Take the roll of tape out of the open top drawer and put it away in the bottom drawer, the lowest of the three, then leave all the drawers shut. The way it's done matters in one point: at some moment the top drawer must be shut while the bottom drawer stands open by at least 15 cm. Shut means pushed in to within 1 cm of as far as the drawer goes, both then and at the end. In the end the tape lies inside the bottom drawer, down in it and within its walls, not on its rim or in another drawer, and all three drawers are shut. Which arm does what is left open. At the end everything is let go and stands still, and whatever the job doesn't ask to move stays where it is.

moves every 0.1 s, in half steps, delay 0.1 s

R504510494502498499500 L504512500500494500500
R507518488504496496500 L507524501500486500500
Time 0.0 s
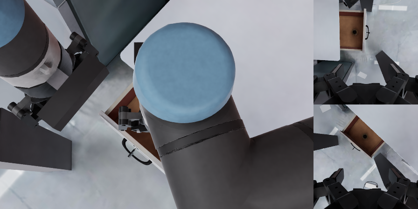C577 R509631273500600502600500502085 L470629285504600500439502421085

R513528480506494495500 L510534502500480500500
R514536475508494494500 L512544501500476500500
R516538474508494494500 L513546503500476500500
R515540472508492494492 L513548503500474500500
R517542471509492491492 L511550504500474500500
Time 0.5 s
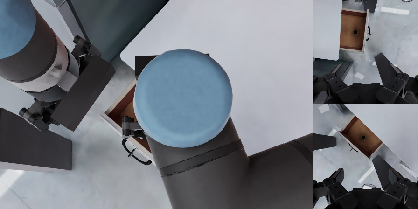C577 R511634271502600506600498504085 L471633285505600500447503415085

R517542471509492491492 L511552504500472500500
R517544471509492491490 L511552504503472501500
R517542471507492492500 L511552504503474501500
R515544472507492492500 L511552504503474501500
R515544472507492492500 L513552503500474500500
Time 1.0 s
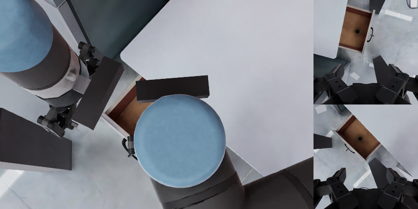C577 R513640267505599511600494508076 L474639285505600501459503409085

R515544472509492491500 L513552503500474500500
R515546472509492491500 L513552503500472500500
R515544472509492491500 L511550504500474500500
R514546473509492491494 L511550504500472500500
R514546473509492491494 L511552504500474500500
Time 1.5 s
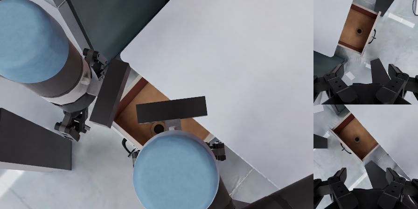C577 R515645263509598516599489511075 L476646285506600501472503404085

R512546474509492491494 L511552504500472500500
R512548474508492489490 L511554504500472500500
R510546475508492489500 L511552504502474499500
R510548475508492489500 L511552504502474499495
R510548475508492489500 L512552505502474499495
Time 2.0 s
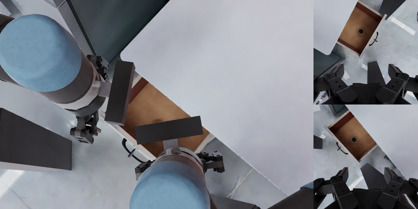C577 R517651260513597521598484515067 L478653285506600502485503401085

R510548475509490491500 L511552504500474500495
R510548475509490491500 L511552504500474500490
R510550475509490491500 L511552504500474500500
R508540480507492492500 L508542503501480502500
R506540481506494490494 L509542505501480502500
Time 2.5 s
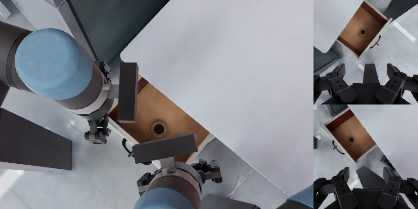C577 R518658257516595527596478519065 L480661285507600503500503400076

R505542484506494490494 L509544505501480502500
R505546482508492489494 L509548505500478500505
R505550482508492489490 L509550505500476500505
R504552480508490489500 L509552505502476499505
R503548483508492489500 L509546505502478499505
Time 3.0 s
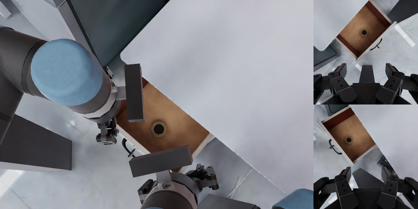C577 R518663255519593531594474521058 L482666285506600504509503400077

R503548483508492489494 L509548505502478499500
R501548484507492488500 L509548505500480500500
R501550484507492488500 L509550505500480500500
R501552484507492488500 L509552505500478500500
R501554484507490488500 L509552505500478500500
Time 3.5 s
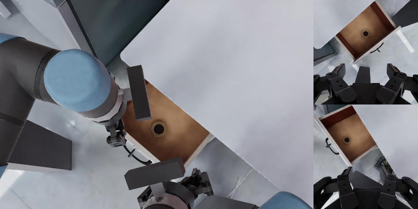C577 R518670253522590536592468523053 L484673285507600504520503402080

R501554484507490488500 L509552505500478500500
R502544486506492490500 L506542504500482500500
R500544487506492490493 L506542504502482499500
R498544487506492490493 L507544505502484499500
R498548487507492488493 L509546505502482499500
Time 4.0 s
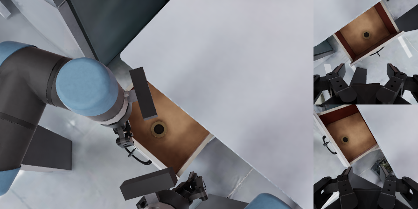C577 R517676252525588541589462526052 L486679285507600505530503405080

R498550487507492488490 L509550505500482500500
R498552487509492487500 L509552505500482500500
R498552487509492487500 L509552505500480500500
R498552487507492488500 L509550505500480500500
R496552488506492486500 L509550505502482499500
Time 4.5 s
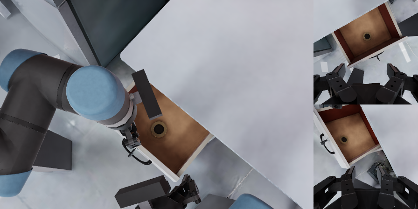C577 R516683250529584547585455528042 L488687286507600506540502408080

R496552488506492486500 L509552505502482499500
R495552489506492486500 L509552505502482499500
R495552489508490485500 L509552505502482499500
R495552489508490485500 L509552505500484500500
R495552489508490485500 L509552505500484500500
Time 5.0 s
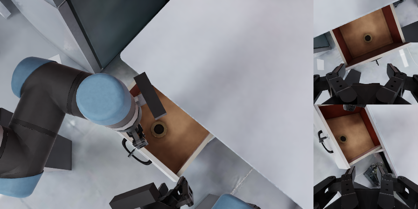C577 R514690249532580551581449529042 L491694286508599507548502412080

R495552489509490487500 L509552505500484500500
R497548490507492488500 L509548505500484500500
R497546490507492488489 L509548505500484500494
R497546490506492486489 L509550505502484499494
R496548491506492486489 L509550505502484499494
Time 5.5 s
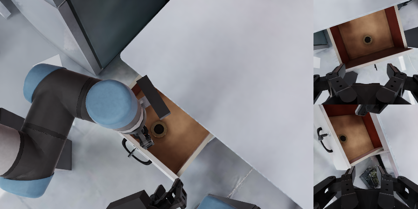C577 R513697248534576556576443531042 L493700286508599507554502416080

R496548491506492486490 L509552505502484499490
R494548492506492486500 L509552505502486499500
R492548493507492488500 L509552505500486500500
R492548493507492488500 L509552505500486500500
R492546493507492488500 L506548504500486500500
